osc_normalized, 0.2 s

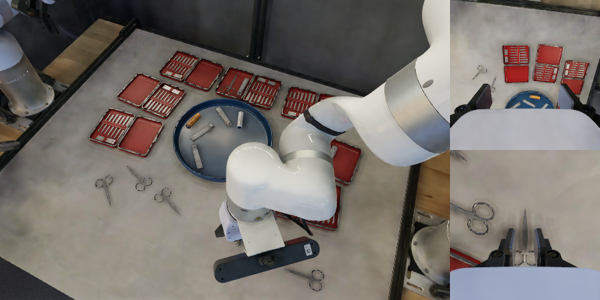R -129 -152 21, 0 1 -100, -65 76 0, 22. L 19 273 337, 8 9 -99, 99 7 8, 89. Camera -358 -215 703, 50 23 -83, 40 -91 -1

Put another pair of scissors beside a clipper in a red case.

[0.001, 0.005, -0.030, 0.001, 0.001, -0.001, 0.50, 0.000, 0.000, 0.000, 0.000, 0.000, 0.000, -1.00]
